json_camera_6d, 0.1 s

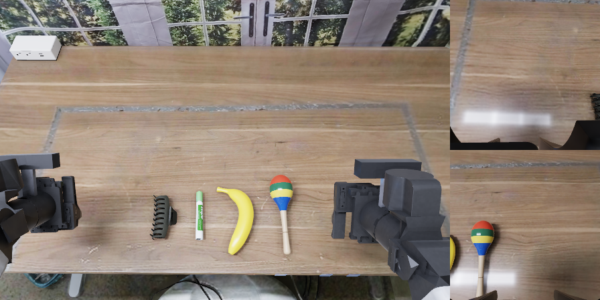R 249 137 623, 0 -17 99, 100 0 0, 73. L -335 139 675, -1 -9 100, 100 -3 1, 50. Camera 765, -1 -50 -87
{"right": {"position": [0.249, 0.137, 0.623], "rotation": [-0.002, -0.985, -0.172, 1.000, -0.002, -0.003], "gripper": 0.073}, "left": {"position": [-0.335, 0.139, 0.675], "rotation": [-0.031, -0.996, -0.086, 0.999, -0.032, 0.009], "gripper": 0.050}}

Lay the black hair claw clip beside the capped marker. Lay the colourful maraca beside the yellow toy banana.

{"right": {"position": [0.248, 0.145, 0.620], "rotation": [-0.032, -0.985, -0.172, 0.999, -0.034, 0.008], "gripper": 0.073}, "left": {"position": [-0.335, 0.139, 0.675], "rotation": [-0.031, -0.996, -0.086, 0.999, -0.032, 0.009], "gripper": 0.050}}
